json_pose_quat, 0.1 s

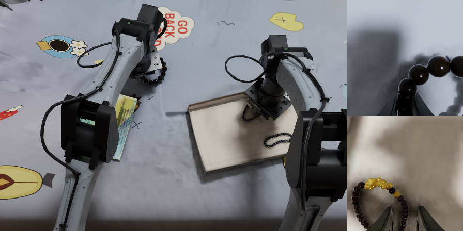R 395 -236 47, -1 1 -100, -74 -67 0, 24. L 525 90 44, 23 7 -97, 30 -96 0, 14. Camera -1 2 873, 43 -1 -91, 0 -100 0
{"right": {"position": [0.395, -0.236, 0.047], "rotation": [0.001, -0.913, 0.408, 0.005], "gripper": 0.024}, "left": {"position": [0.525, 0.090, 0.044], "rotation": [0.019, -0.982, -0.149, -0.119], "gripper": 0.014}}

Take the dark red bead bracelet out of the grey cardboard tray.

{"right": {"position": [0.394, -0.235, 0.044], "rotation": [-0.001, -0.913, 0.407, 0.008], "gripper": 0.000}, "left": {"position": [0.526, 0.090, 0.044], "rotation": [0.022, -0.982, -0.148, -0.117], "gripper": 0.042}}
